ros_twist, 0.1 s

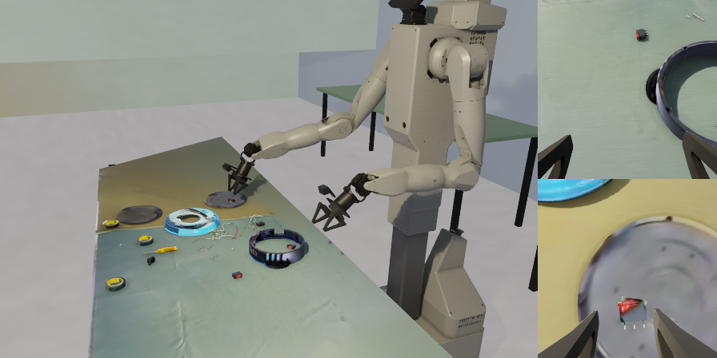R 739 -381 65, 53 11 -84, 23 -97 1, 44. L 607 282 164, 80 6 -59, -3 -99 -14, 89. Base. Camera 1307 1669 898, -32 -88 -34, -94 34 0

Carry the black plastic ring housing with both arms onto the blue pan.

right_twist: {linear: {x: 0.026, y: 0.136, z: 0.118}, angular: {x: 0.03, y: -0.12, z: 0.09}}
right_gripper: {position: 0.046}
left_twist: {linear: {x: 0.000, y: 0.000, z: 0.000}, angular: {x: 0.00, y: 0.00, z: 0.00}}
left_gripper: {position: 0.089}
cmd_vel: {linear: {x: 0.000, y: 0.000}, angular: {z: 0.00}}
